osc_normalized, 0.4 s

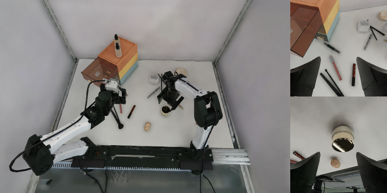R 288 -143 80, 4 2 -100, -62 -78 -4, 83. L 303 148 214, 94 -22 -26, -23 -97 0, 85. Camera -196 -7 989, 52 0 -86, 2 -100 1

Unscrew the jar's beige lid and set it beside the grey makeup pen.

[0.000, 0.002, 0.001, 0.004, -0.007, 0.000, -0.94, 0.000, 0.000, 0.000, 0.000, 0.000, 0.000, -1.00]
